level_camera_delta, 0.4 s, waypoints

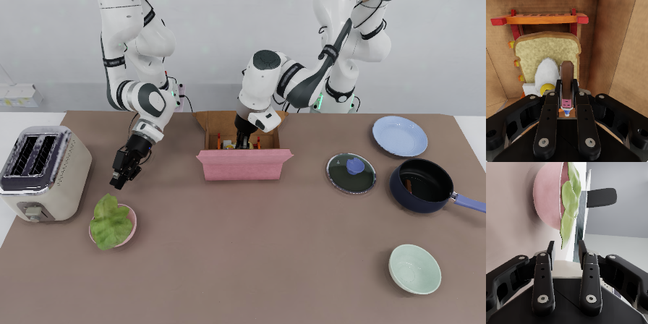R -379 819 497, -37 22 -90, -8 -98 -20, 34. L -1 796 620, -19 98 -4, 3 -4 -100, 17. Camera 900, 1 81 58, 100 -2 0

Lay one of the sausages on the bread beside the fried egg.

R500500500500500500501 L500500496500500500483
